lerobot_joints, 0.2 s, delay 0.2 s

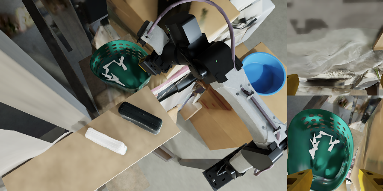R joints 7 101 113 -60 -15 -15, 448 -213 195, 61 35 -71, 48 -88 -2, 54. L joints 41 40 65 -65 33 25, 192 362 191, 84 2 -54, 3 -100 0, 94. Camera 204 -45 859, 21 -13 -97, -53 -85 0
{"right_j1.pos": 6.6, "right_j2.pos": 101.0, "right_j3.pos": 113.2, "right_j4.pos": -59.7, "right_j5.pos": -15.5, "right_j6.pos": -15.4, "right_grip.pos": 58, "left_j1.pos": 41.5, "left_j2.pos": 39.9, "left_j3.pos": 65.3, "left_j4.pos": -65.4, "left_j5.pos": 33.2, "left_j6.pos": 24.8, "left_grip.pos": 100}

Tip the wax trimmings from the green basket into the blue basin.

{"right_j1.pos": 6.1, "right_j2.pos": 103.0, "right_j3.pos": 111.9, "right_j4.pos": -57.6, "right_j5.pos": -15.6, "right_j6.pos": -16.9, "right_grip.pos": 59, "left_j1.pos": 41.5, "left_j2.pos": 39.9, "left_j3.pos": 65.3, "left_j4.pos": -65.4, "left_j5.pos": 33.2, "left_j6.pos": 24.8, "left_grip.pos": 100}
